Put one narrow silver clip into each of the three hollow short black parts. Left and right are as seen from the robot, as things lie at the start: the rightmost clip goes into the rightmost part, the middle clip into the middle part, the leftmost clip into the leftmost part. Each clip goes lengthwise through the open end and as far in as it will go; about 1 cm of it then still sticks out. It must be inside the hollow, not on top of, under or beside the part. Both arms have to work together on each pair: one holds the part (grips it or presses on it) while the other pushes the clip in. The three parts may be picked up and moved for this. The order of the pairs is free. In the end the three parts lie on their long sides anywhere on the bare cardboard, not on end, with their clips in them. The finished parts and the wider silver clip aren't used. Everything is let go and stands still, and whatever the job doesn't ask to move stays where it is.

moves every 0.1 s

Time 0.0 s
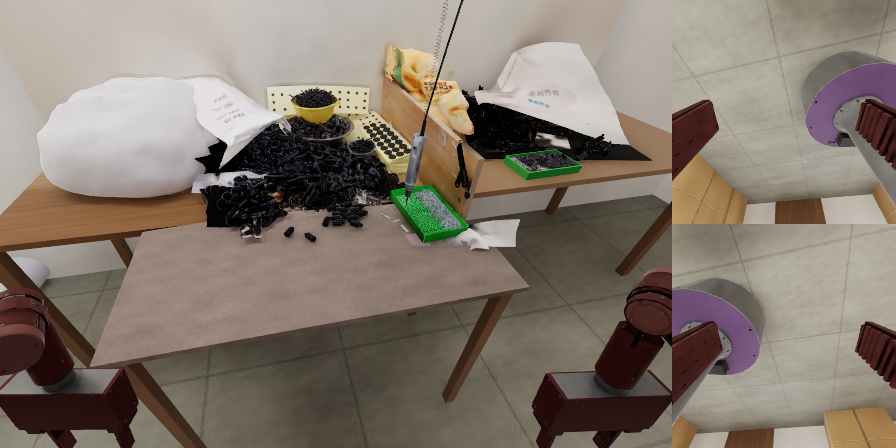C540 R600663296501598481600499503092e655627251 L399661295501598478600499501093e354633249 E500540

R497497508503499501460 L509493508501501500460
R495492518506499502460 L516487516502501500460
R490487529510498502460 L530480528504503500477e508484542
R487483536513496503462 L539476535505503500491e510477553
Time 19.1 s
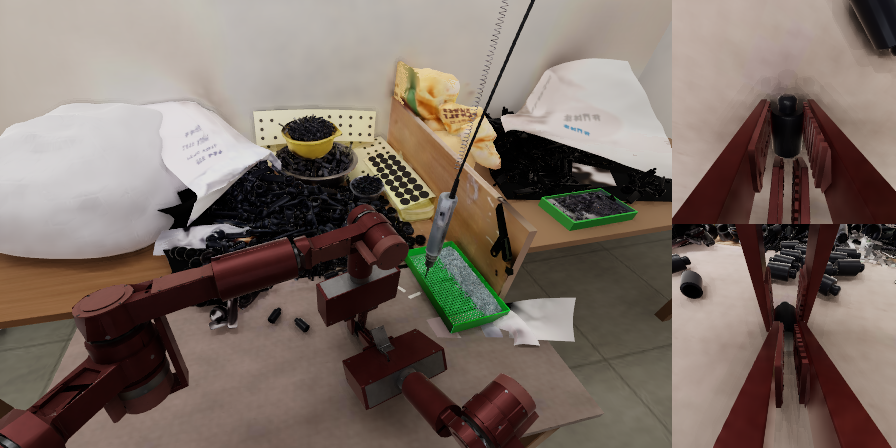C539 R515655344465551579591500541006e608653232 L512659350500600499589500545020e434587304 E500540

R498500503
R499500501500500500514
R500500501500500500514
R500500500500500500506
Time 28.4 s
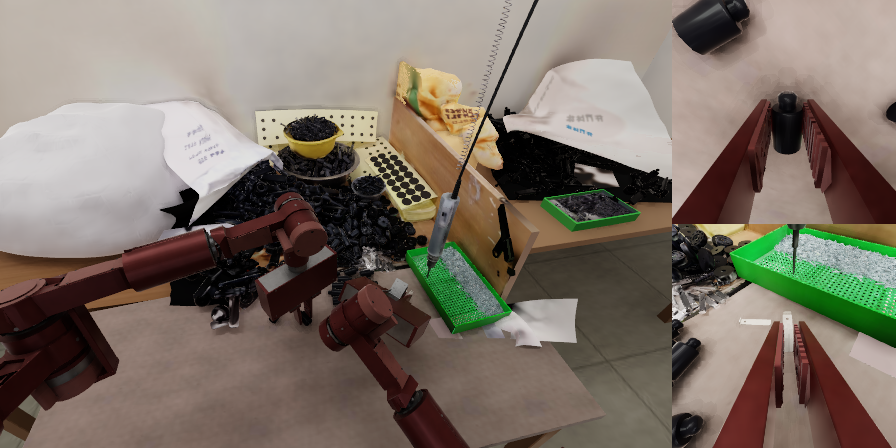C539 R540650363550555567580500440006e566641258 L483655354500600500578499562020e405588307 E500540

R465498476500474500494e531519481 L504498504501512500500
R462498475500473500494 L504499504500511501500
R457500473500473500494 L504499504500511501500
R455501473500474500494 L504500504500512500500
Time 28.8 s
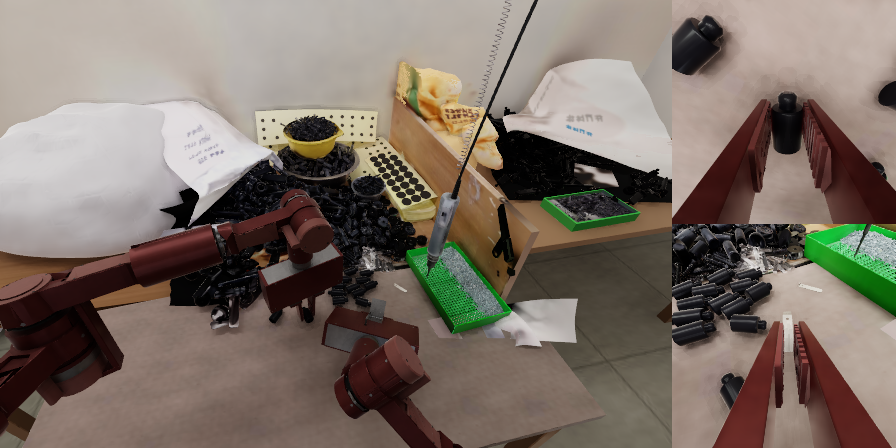C539 R522649352520555581597500476006e577648250 L484655356500600501588500548020e408586308 E500540

R452502473499474500494e521506495 L503501504500512500500
R450503473499475500494e520503500 L503502504500512500500
R449505476500476500494 L504504504500512500500
R448508478500477501494 L504505504500511500500
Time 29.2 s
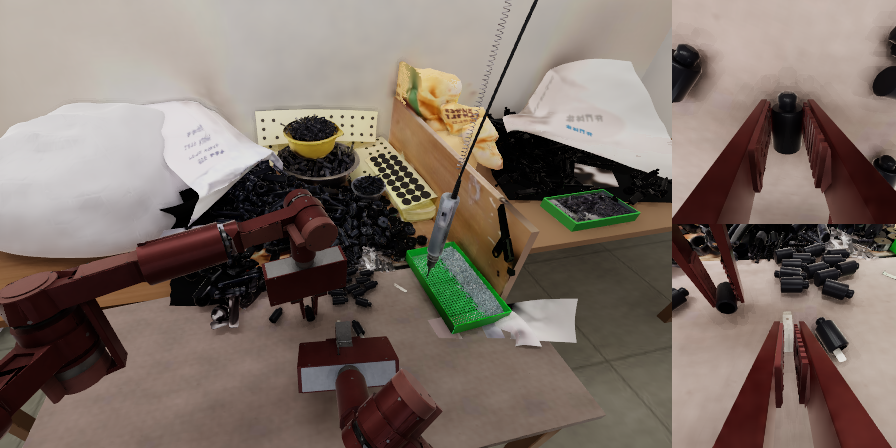C539 R500651341489556582599500513006e583650249 L486656357500600501595500531020e409586308 E500540

R463511487500485500494 L503507502500507500500
R476513496500493500494 L502508502500503500500
R487508506 L501507501
R494502512 L500505500
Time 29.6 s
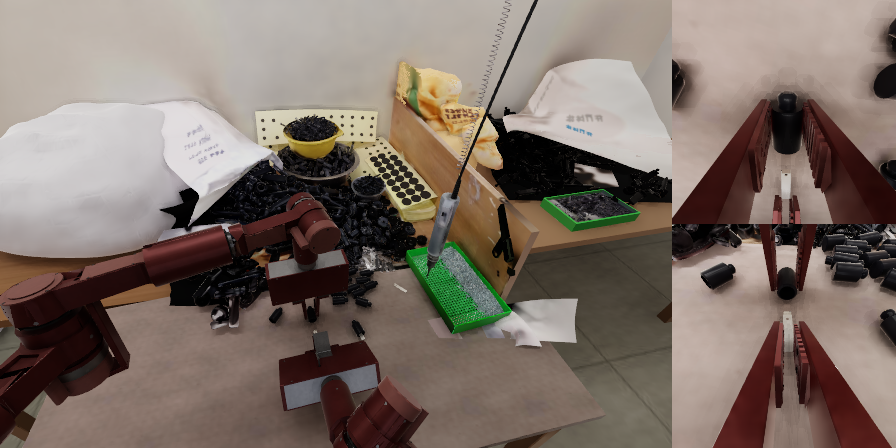C539 R491655341480556580597500524006e584650249 L486658358500600501596500526020e411586308 E500540

R498499508 L500503500
hold
hold
hold
R499502502
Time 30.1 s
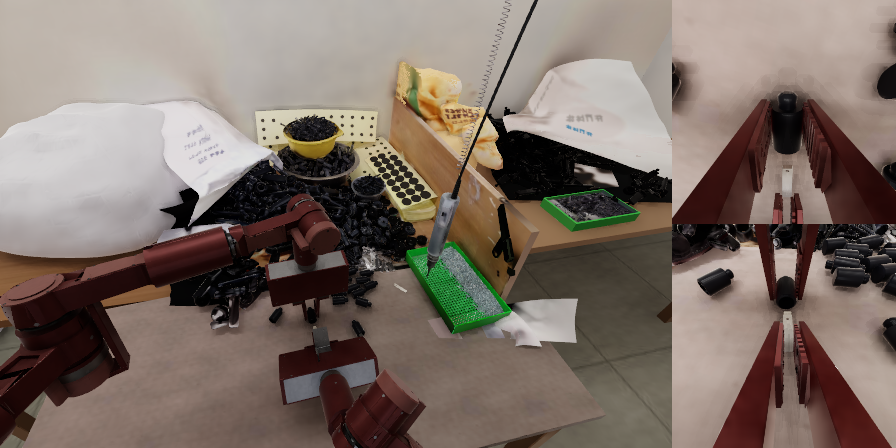C539 R491655342480556581597500524006e583649251 L486659358500600501596500526020e411586308 E500540

R498503505
R497502508
R497500509
R498500508
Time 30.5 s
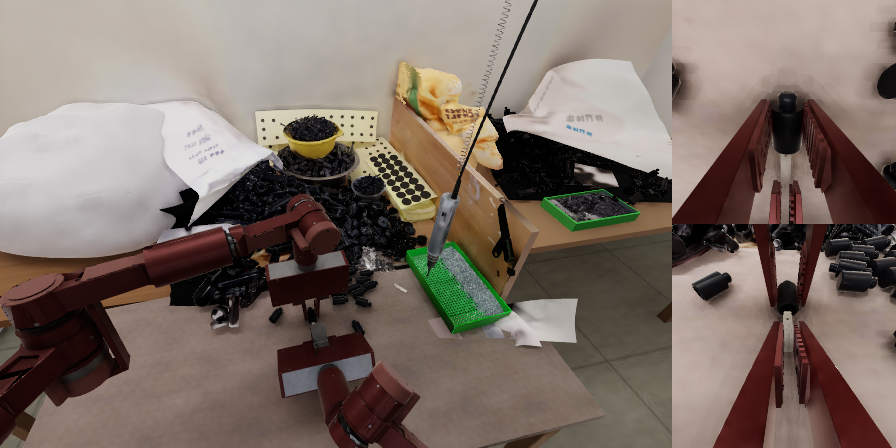C539 R490655345480556581597500524006e582648252 L486659358500600501596500526020e411586308 E500540

R498500507
R497500508
R497500510
R499500506
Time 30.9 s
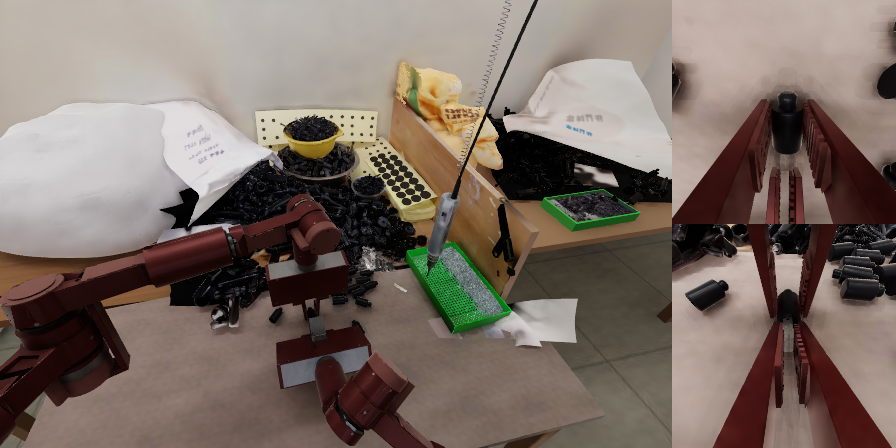C539 R489656349480556581597500524006e581647254 L486659358500600501597500526020e411586308 E500540

R500499502
hold
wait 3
R499501504500501500494
R499502508
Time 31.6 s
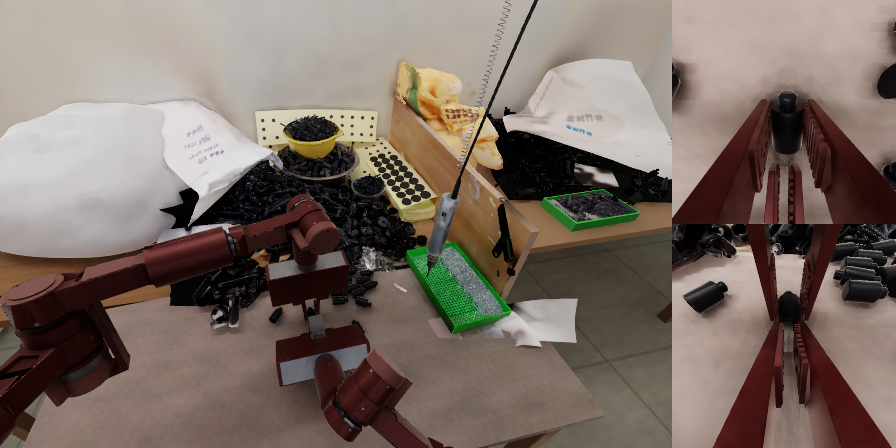C539 R488656350481556580597500524006e581647255 L486659358500600501597500526020e411586308 E500540

R498501508
R498501507
R499500505
R500500503
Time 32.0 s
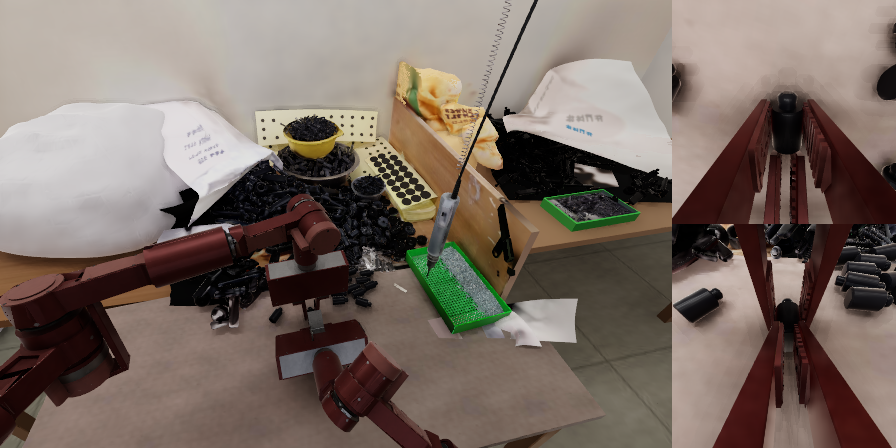C539 R488656352481556581597499523006e580646256 L486659358500600501597500526020e411586308 E500540

R500500502500501500514e495500497
R500500501500501500514e495501497
R499500500500500500506
hold
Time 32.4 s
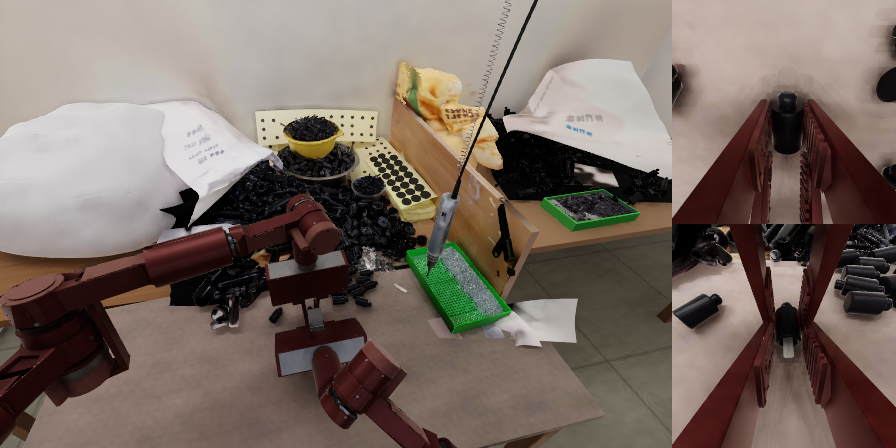C539 R488656353481556581597500523019e579646256 L486659358500600501596500526020e411586308 E500540

hold
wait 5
R505492493 L500500500500500500514
R509483486 L500500500500500500513
R527482492499494500500 L498490500
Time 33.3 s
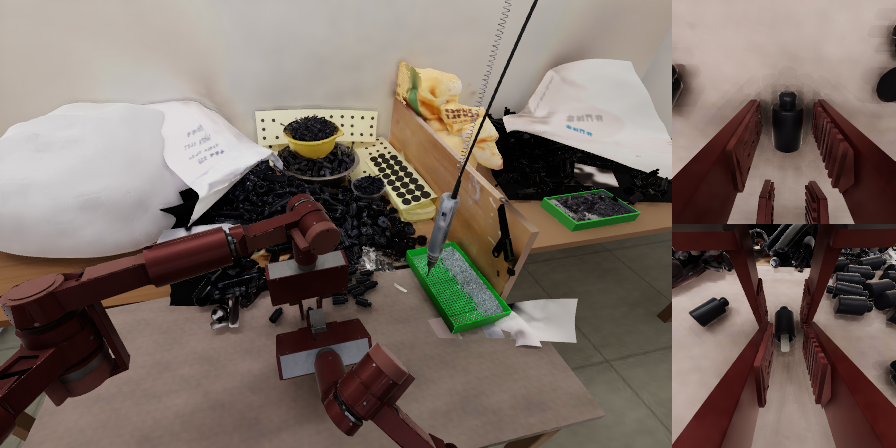C539 R490651350479556580597500525019e583647255 L486658358500600501597500526033e410586308 E500540

R545484500498488499500 L496481500
R555491512498488499506 L486476500500508500500
R554497518498488499506 L475475501500515500500
R555500522498488499500 L473483502500518500516
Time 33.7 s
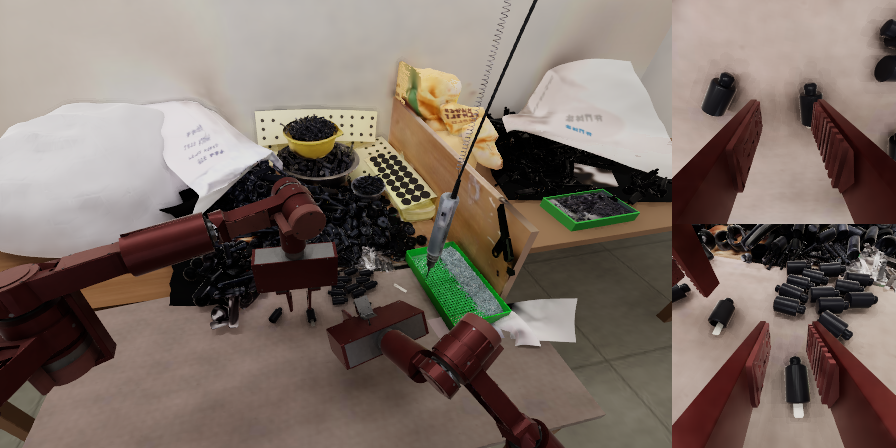C539 R511649354466559573590499543024e607646257 L480650358500600501599500511038e404583309 E500540

R552501523498489499500 L476491501500519500516
R553502526498490500500e549487499 L476496501500520500505
R552503527498490500500e542487497 L477499501500521500500
R550505528498490500500 L480502500499521500500
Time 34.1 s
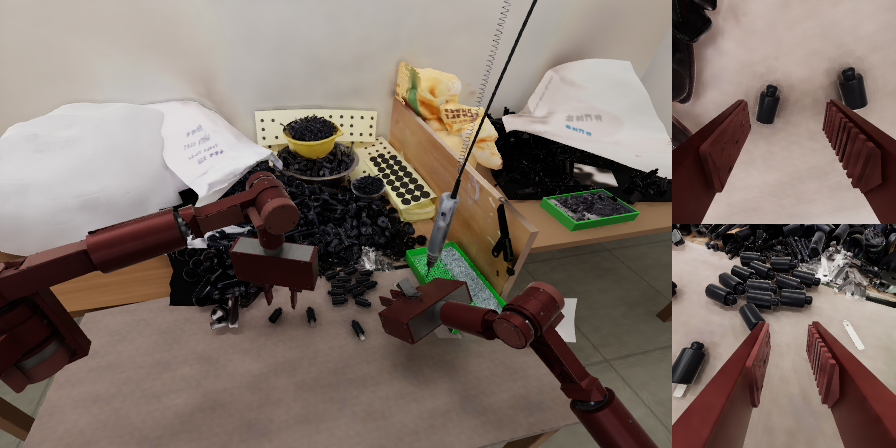C539 R532650365454561564581499558024e626640258 L470648358500600500598500479048e395582308 E500540

R549506530498489499500 L482505500499520500500
R534506526498491499500 L488506501500515500500
R518506521498493500500e499497506 L493506500500511500500e496508497
R506504510499496501500e492503502 L497503500500505500500e499507498
